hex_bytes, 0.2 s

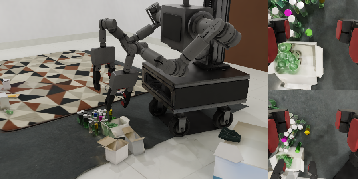R -213 729 2059, 2 100 -8, 76 4 65, 106. L -121 792 1845, -24 93 28, 85 6 52, 106. Camera 947, 0 34 94, 100 0 0

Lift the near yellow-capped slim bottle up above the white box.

7C77FA7FE7F27FC805000800800800800800800000
